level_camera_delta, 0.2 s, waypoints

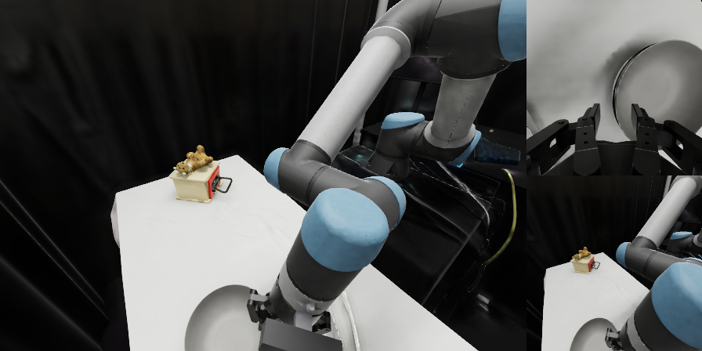R 12 436 168, -23 97 5, -95 -24 18, 37. Camera 549, -2 55 84, 100 3 0

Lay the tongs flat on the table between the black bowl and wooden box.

R555490512499490489522
